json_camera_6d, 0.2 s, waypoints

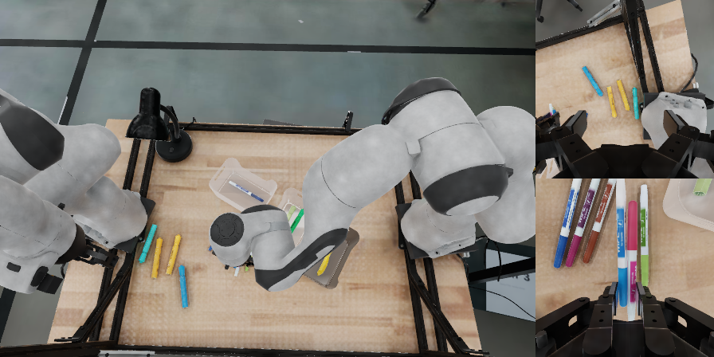R -88 240 965, -2 42 91, 96 25 -10, 19. L -360 159 679, -2 42 91, -95 -29 11, 85. Camera 1043, 2 -42 -91
{"right": {"position": [-0.088, 0.240, 0.965], "rotation": [0.270, -0.872, 0.409, 0.963, 0.253, -0.096], "gripper": 0.019}, "left": {"position": [-0.360, 0.159, 0.679], "rotation": [-0.305, 0.859, -0.410, -0.952, -0.286, 0.109], "gripper": 0.085}}

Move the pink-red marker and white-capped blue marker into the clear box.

{"right": {"position": [-0.088, 0.232, 0.955], "rotation": [0.227, -0.882, 0.413, 0.974, 0.216, -0.073], "gripper": 0.000}, "left": {"position": [-0.360, 0.159, 0.679], "rotation": [-0.305, 0.860, -0.410, -0.952, -0.286, 0.107], "gripper": 0.085}}
